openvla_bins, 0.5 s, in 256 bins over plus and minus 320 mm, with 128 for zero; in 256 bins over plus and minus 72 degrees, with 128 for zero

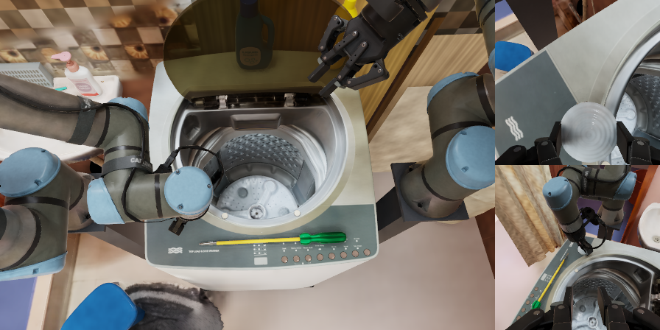R 126 -139 563, -62 58 53, -45 -81 37, 31. L -142 105 817, -18 20 96, 47 -84 26, 60. Camera 824, -2 -40 -92

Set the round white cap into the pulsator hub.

128 128 128 128 128 128 93 171 86 132 117 132 135 58
